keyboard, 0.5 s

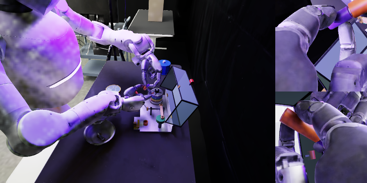R 40 509 666, 48 -12 87, -74 -59 33, 11, tips -45 -82 192, -42 -103 196, -27 -77 97, -7 -80 92, 12 -87 82. L 49 474 638, -36 59 -73, 86 50 -2, 9, tips -43 82 186, -42 105 191, -27 81 97, -7 82 90, 12 88 79. Camera 653, 0 63 78, 100 0 0

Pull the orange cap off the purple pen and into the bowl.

R> a4 f14 w12 x11 L> d4 r15 s13 x9
